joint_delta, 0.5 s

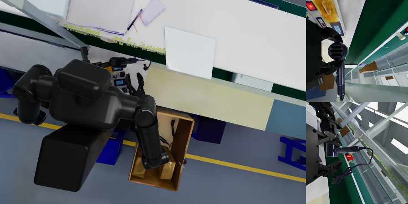R joints 65 -23 19 -111 -36 -41 22, 153 -125 283, 90 43 -9, 31 -76 -57, 67. L joints 43 19 -7 -131 74 42 9, 204 5 212, 46 -72 -52, 10 -54 84, 69. Camera 103 -179 1401, -8 -10 -99, 24 -97 8

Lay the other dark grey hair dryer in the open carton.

R493504503506500497504499 L479498459483513487575459
